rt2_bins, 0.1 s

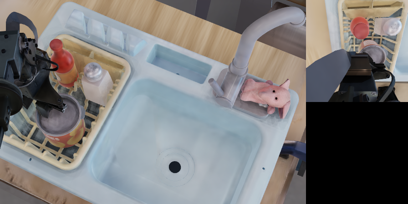R 272 162 70, 1 1 -100, 3 -100 -1, 22. Camera 97 -110 708, 36 18 -92, 45 -89 0

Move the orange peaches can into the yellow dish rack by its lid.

0 129 128 132 129 127 128 148
